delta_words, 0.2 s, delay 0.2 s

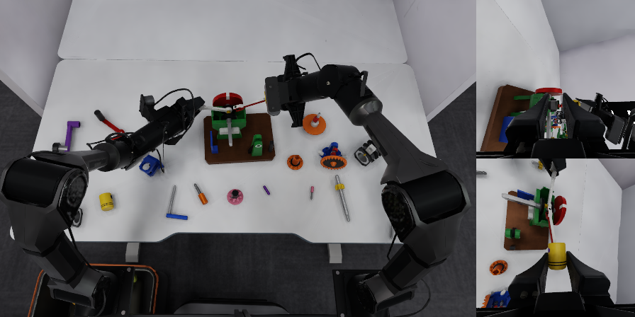R 106 661 449, -40 82 40, -15 -49 86, 32. L -95 692 440, 67 22 71, 31 -95 1, 25. Camera 849, 1 92 39, 100 -2 0

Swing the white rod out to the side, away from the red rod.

R left 1 down 5 tipaway 0 close 32 L left 1 down 6 near 5 tipnear 1 cw 1 tipright 1 close 1
